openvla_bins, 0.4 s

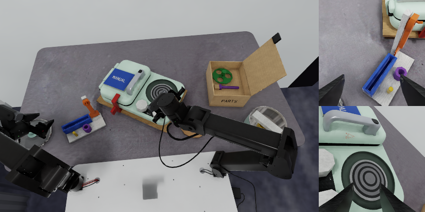R 11 -34 782, -32 -42 85, 67 -74 -11, 33. L -454 51 745, 32 -32 89, 92 34 -21, 71. Camera 865, -1 -50 -87

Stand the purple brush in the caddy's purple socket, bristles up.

160 119 140 108 143 110 98 128 128 128 128 128 128 209
